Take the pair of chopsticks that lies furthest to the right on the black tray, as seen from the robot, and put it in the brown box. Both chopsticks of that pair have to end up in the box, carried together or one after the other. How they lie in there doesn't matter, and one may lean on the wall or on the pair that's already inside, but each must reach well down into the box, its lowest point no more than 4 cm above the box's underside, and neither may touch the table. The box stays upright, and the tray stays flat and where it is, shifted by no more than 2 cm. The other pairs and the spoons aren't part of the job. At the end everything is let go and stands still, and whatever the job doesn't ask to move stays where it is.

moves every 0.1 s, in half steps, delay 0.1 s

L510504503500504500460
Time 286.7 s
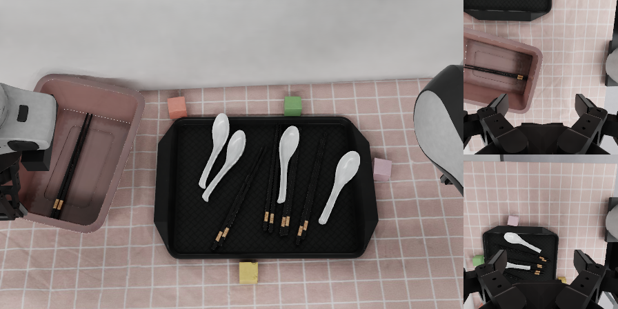C566 R571680331500600498505498400085e578595214 L423684319498600496502496400085e429596204

L522508505500508500460
L553518513500520498460
L581528520500532498460
L621546528498546498461
L646560534496554496470
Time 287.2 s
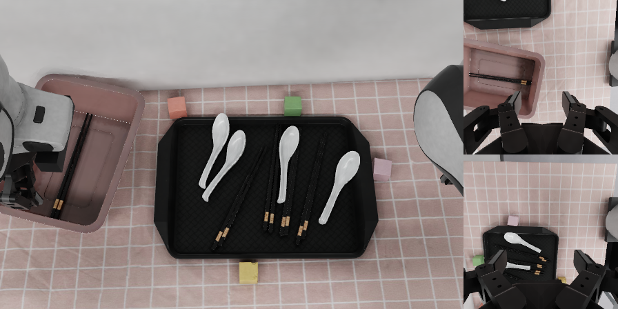C566 R571680331500600498505498400085e578595214 L431685321498600498491498400044e427595207

L664572539496564496479
L670576541494572496489
L670576545494578496500
L670574549494584496500
L671576553494588496500
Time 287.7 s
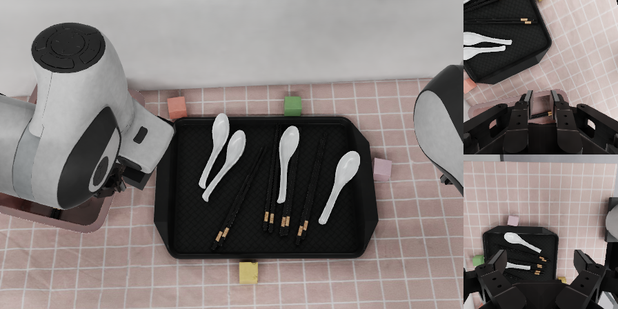C566 R571680331500600498505498400085e578595214 L461697327498600501448499414023e427590222

L671578553492590496500
L671582553492590498500
L671586553494592498500
L669592555494590500500
L667596557496588500500
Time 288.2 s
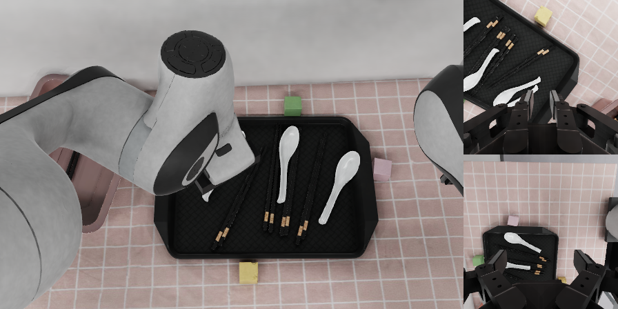C566 R571680331500600498505498400085e578595214 L492709334499600501410500456023e435589247

L665602557496584500500
L663606557496580500500
L655610554496572500500
L647610552496566500500
L628606547496556500500
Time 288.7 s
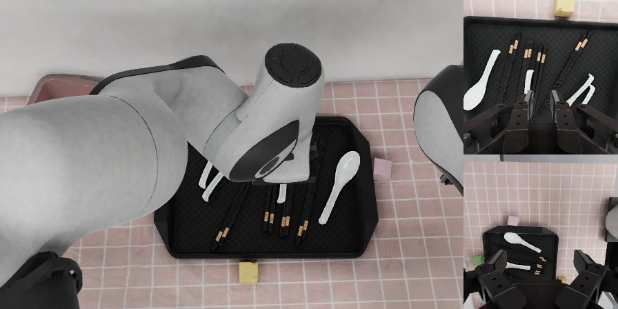C566 R571680331500600498505498400085e578595214 L519725341499600501400499503023e448598271

L612600542496546500500
L590588537498534500500
L574576532498524498500
L555556525498514498500
L539542520500508500500
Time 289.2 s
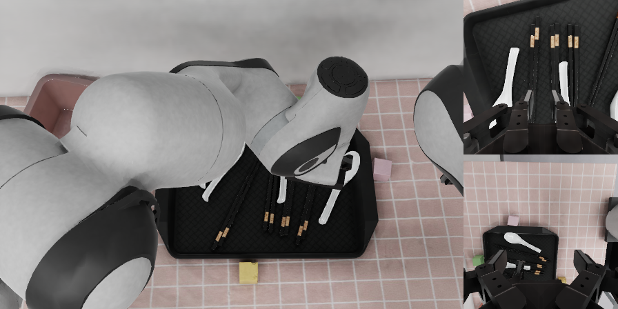C566 R571680331500600498505498400085e578595214 L534740346500600500403500522023e458609285

L525526517500506500500
L517516513
L511510511
L508510508
L508510506
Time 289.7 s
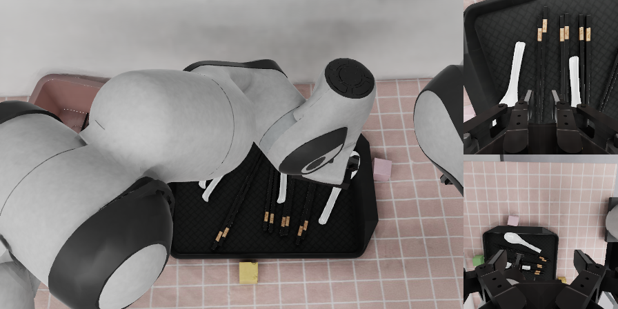C566 R571680331500600498505498400085e578595214 L536742347501600500403501523023e460613287

L506510506
L504508504
L502506504
hold
hold
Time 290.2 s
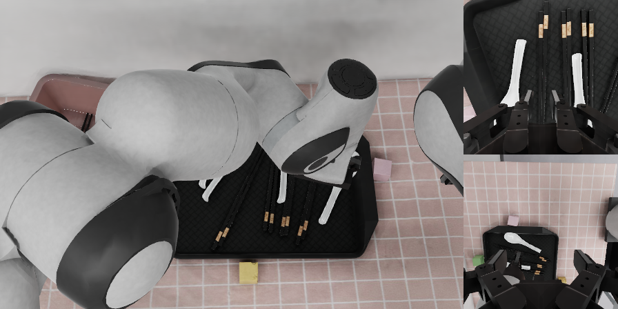C566 R571680331500600498505498400085e578595214 L538744348500600500403500525023e461614288

L498496500
L496496498
L496496498
L496498498
L496498498
L496498498
L496498498
L500506504
L501514510
L505528516
L509542519
L511550517
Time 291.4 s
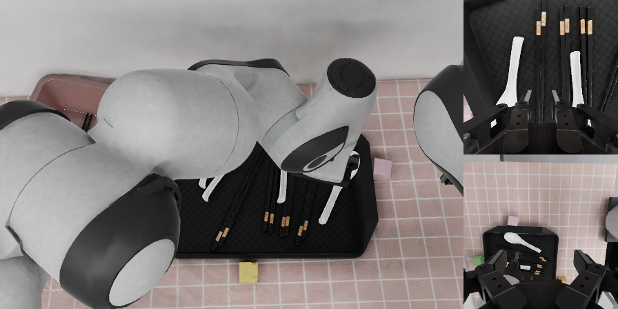C566 R571680331500600498505498400085e578595214 L537745349499600500403499525023e461615289

L513554513500502498500
L515550511
L517546511
L515536511
L515530511
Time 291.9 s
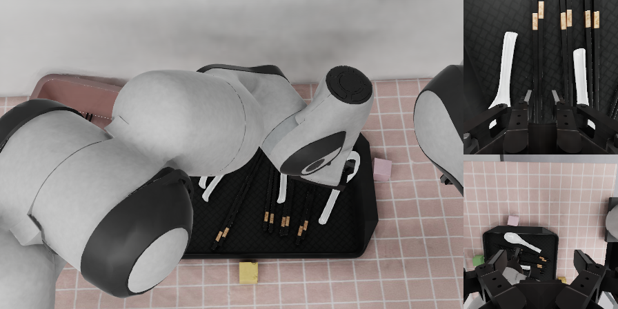C566 R571680331500600498505498400085e578595214 L537753350498600499403499526023e463619292

L516522509
L514518509
L514512509
L514510509
L514510509502500496477
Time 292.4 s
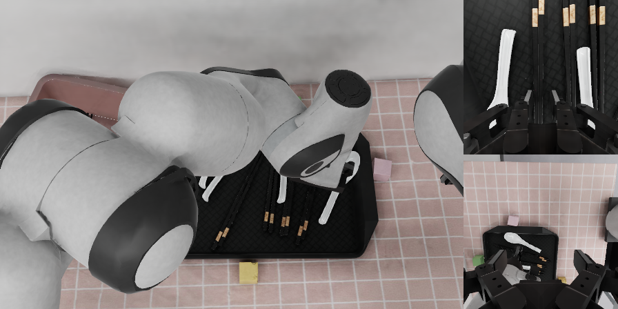C566 R571680331500600498505498400085e578595214 L537755350498600499403499526023e464621293

L514510507502500496477
L512510505502500496481
L506510504500498498489
L504510502500498498490
L502510502500498500490
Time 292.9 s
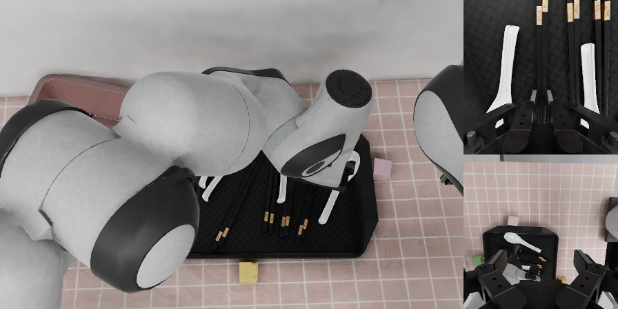C566 R571680331500600498505498400085e578595214 L538755351500600500404500526011e464621293

L502510500
L502510500
L502510500
L500510500
L500500500
L500492498
L500470498
L500448498
L498422498
L496400494
L493394488
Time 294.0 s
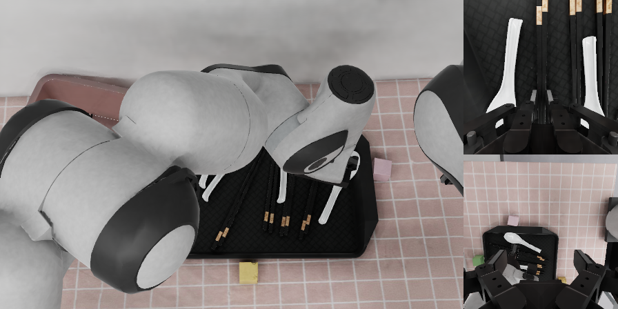C566 R571680331500600498505498400085e578595214 L540751353500600502403500526011e464620292

L489396481
L487416477
L483436477494500502490
L481456475492500500490
L481470475492500500490
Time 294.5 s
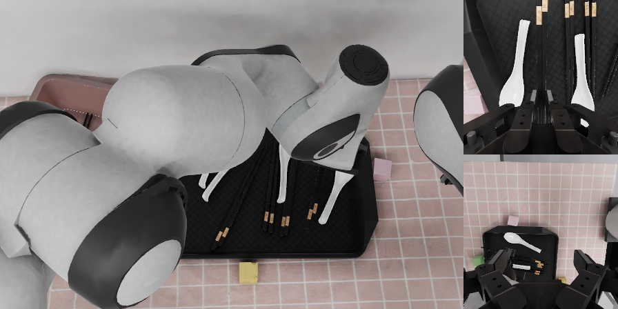C566 R571680331500600498505498400085e578595214 L541739354500600503403499525011e462615289

L479476473492500502490
L481476473492502502490
L481476473492502502490
L483474473492502502490
L483476479
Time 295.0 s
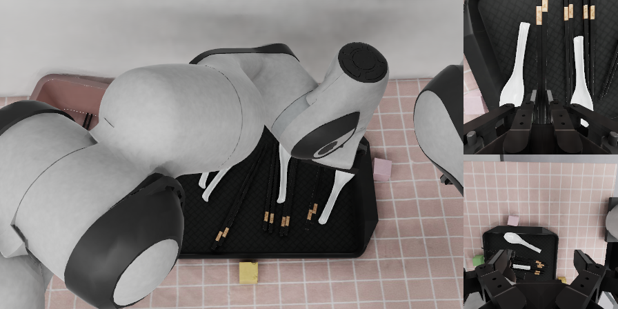C566 R571680331500600498505498400085e578595214 L540739353500600501403500526011e461614289

L487478485
L490486491
L494496494
L500502498
L502506500
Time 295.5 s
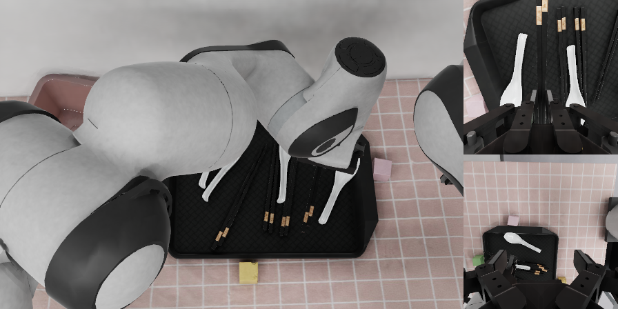C566 R571680331500600498505498400085e578595214 L538735350499600499403500526011e459612287

L504506502
L506506504
L506504504
L506504504
L506504504
L506504504
L506504504
L496498506
L488490507502498498490
L459474510502496498490
L433458510502494498490
L389440508502492498490
L356428504502490500490
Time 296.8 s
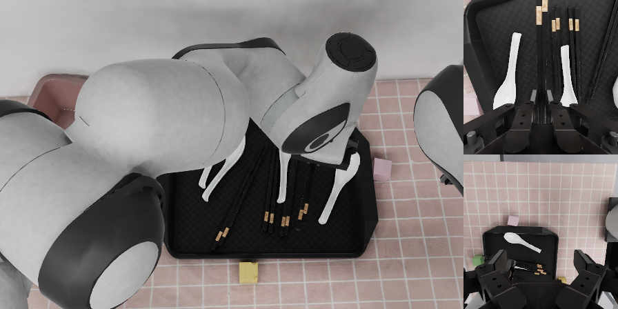C566 R571680331500600498505498400085e578595214 L532734353500600499403500523011e455609285

L330428501502488500490
L316430496504488500490
L310440490504488500490
L310448488504486500490
L310458488504486500490
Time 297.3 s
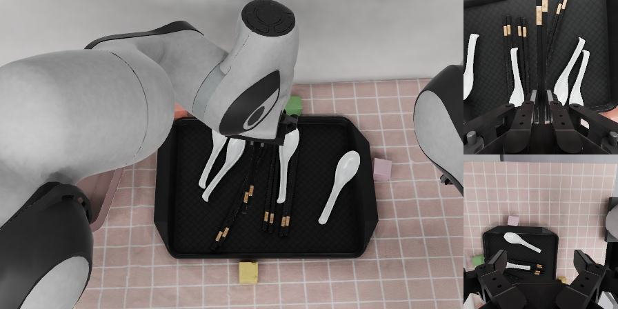C566 R571680331500600498505498400085e578595214 L502723357501600498401501515011e443599276

L312464490504486502490
L312472492506486502490
L316476492506486500490
L318484492504486500490
L320490492504486500490
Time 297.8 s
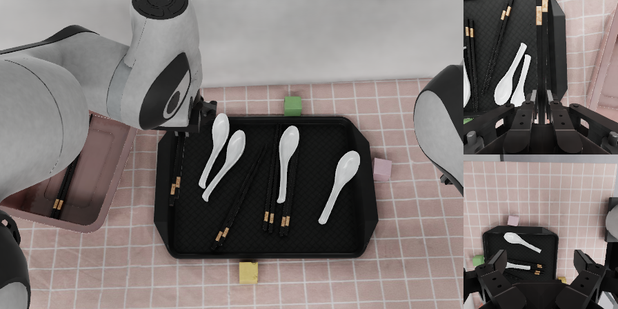C566 R571680331500600498505498400085e578595214 L468719359500600498400500505011e434593267

L328502493504488500490
L340510493504488500490
L360526493504492500490
L378538494504494500490
L408558493
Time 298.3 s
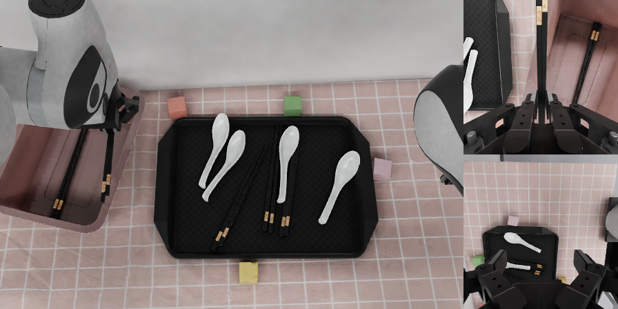C566 R571680331500600498505498400085e578595214 L437721360500600499400500498011e429592265

L430578496
L456598496
L472608499
L484606497
L488596499
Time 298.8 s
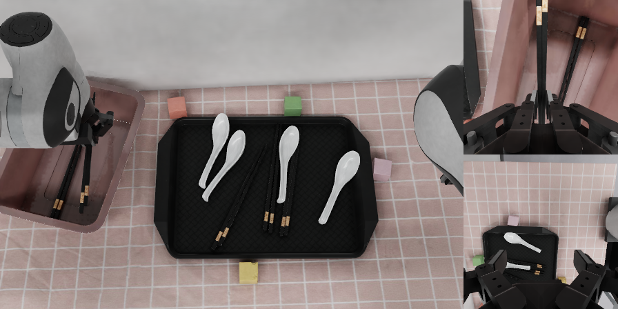C566 R571680331500600498505498400085e578595214 L429737360501600500400501497011e426595273

L490578499
L488562501
L488540505
L488526507
L490512507
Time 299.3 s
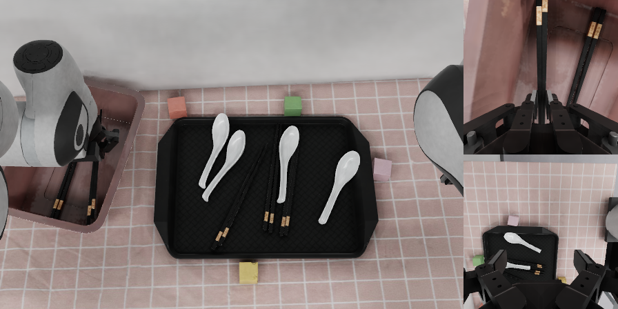C566 R571680331500600498505498400085e578595214 L429749359501600499400501497011e425600282

L490506507
L490502507
L490502505
L490502505
L490502505
L492502504
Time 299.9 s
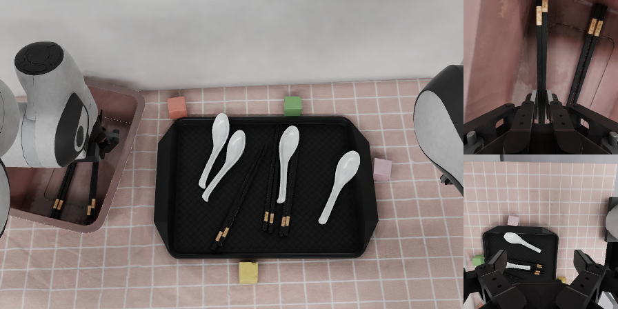C566 R571680331500600498505498400085e578595214 L428749359501600500400501498011e425601283

L496502502
hold
hold
L504500500
hold
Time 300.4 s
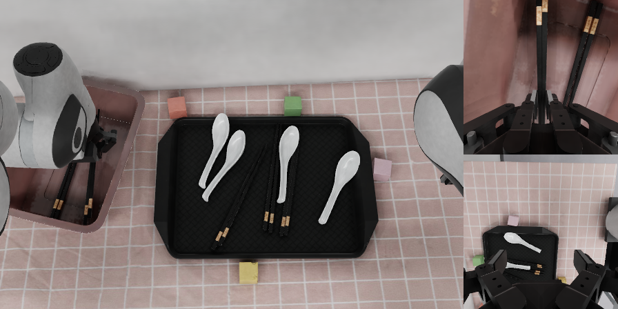C566 R571680331500600498505498400085e578595214 L427749360500600500400500498011e425601284

hold
hold
hold
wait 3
L500498500500500500525
L500498500500500500525
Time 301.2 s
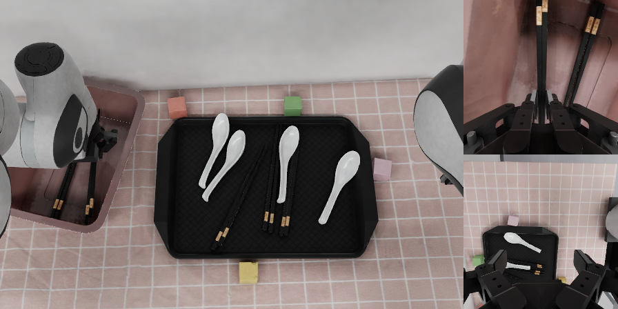C566 R571680331500600498505498400085e578595214 L428749360500600500400500497012e425601284

L500498500500500500524
L500498500500500500515
L500488498498500500506
L500478498
L500446498
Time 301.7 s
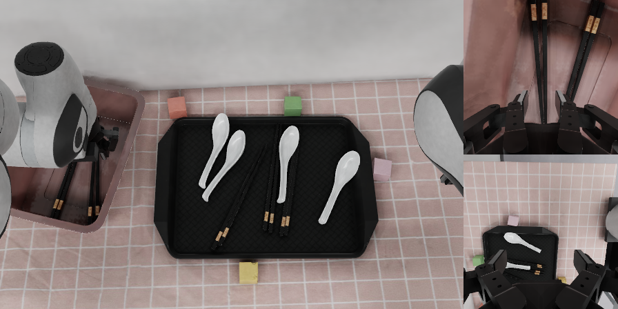C566 R571680331500600498505498400085e578595214 L428749360500600501400500497036e425600282

L500418494
L500388492498500500540
L503368488498500498540
L505372484498500498540
L507382482498500496537
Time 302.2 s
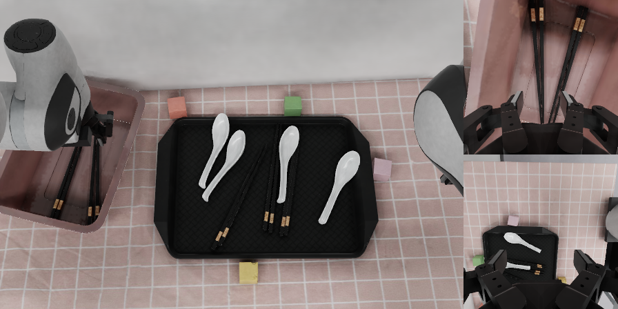C566 R571680331500600498505498400085e578595214 L427733362498600501400498497057e426596274

L509412480498500496528
L509438478496502496519
L509468478496502496510
L509486480496502496500
L509496480496502496500
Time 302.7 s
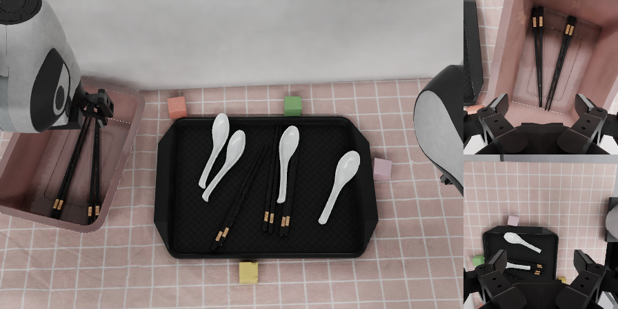C566 R571680331500600498505498400085e578595214 L427722362498600502400498496085e427592265

L509498480494502496500
L507498480494502496500
L507498482496502496500
L505496486
L503494488
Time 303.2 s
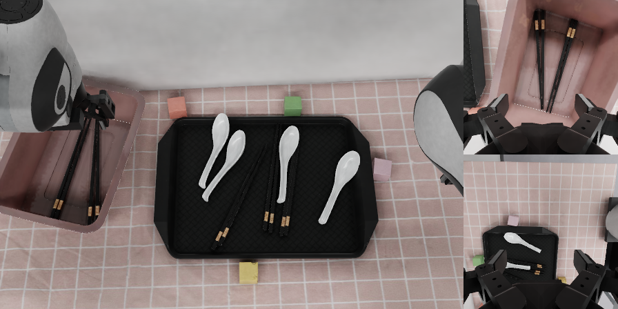C566 R571680331500600498505498400085e578595214 L428722361499600500400499496085e427592264

L499494490
L496496494
L498498496
hold
hold
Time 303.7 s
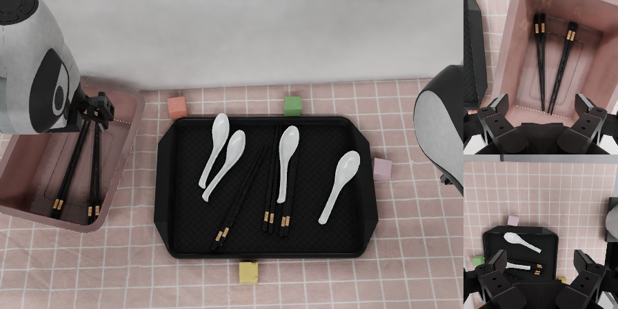C566 R571680331500600498505498400085e578595214 L427721360500600500400500497085e427591263

hold
hold
hold
hold
hold
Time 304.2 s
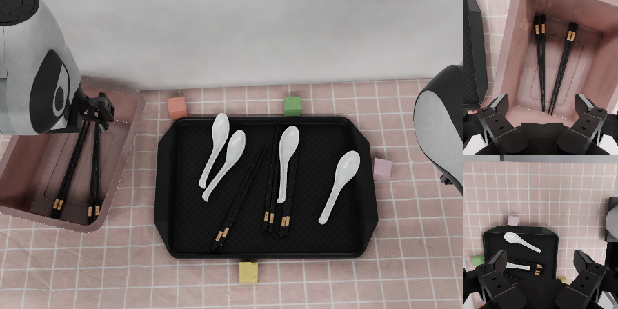C566 R571680331500600498505498400085e578595214 L428721359500600500400500497085e427591263

hold
hold
hold
hold
hold
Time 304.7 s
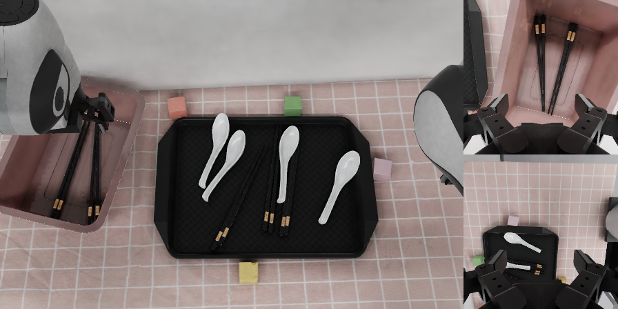C566 R571680331500600498505498400085e578595214 L428721359500600500400500497085e427591263

hold
hold
hold
hold
